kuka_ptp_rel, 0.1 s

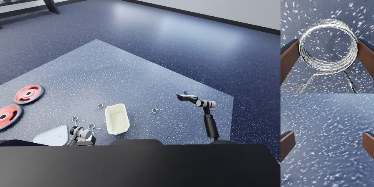R joints 110 -78 -87 -77 17 52 -7, 690 -456 233, 72 2 -69, 1 -100 -2, 74. L joints -66 -95 108 -108 8 96 -19, 257 404 73, -18 -1 -98, 6 -100 0, 59. Torso joints 173. Base. Camera 136 -1 1028, 58 -3 -81, -1 -100 3

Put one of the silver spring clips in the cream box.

L: PTP_REL {A1 -1.55, A2 -1.39, A3 0.78, A4 -1.09, A5 1.01, A6 2.56, A7 -1.18}
L: GRIP(17.2)
